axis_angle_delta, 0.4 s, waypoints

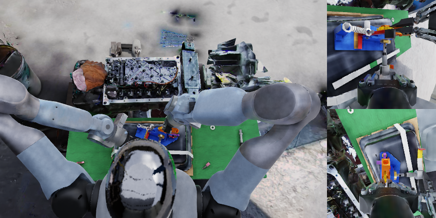R 324 -30 658, 7 26 -96, -96 26 0, 8. L 203 2 632, -17 -69 -71, -17 -69 71, 30. Camera -28 -38 1726, 38 1 -92, 6 -100 1

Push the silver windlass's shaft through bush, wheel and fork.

right position: 0.0 -0.1 -0.1; rotation: -0.13 0.98 -0.16 0.2; gripper: 0.0
left position: 0.7 -0.2 0.1; rotation: 0.07 -0.67 -0.74 0.7; gripper: 0.0
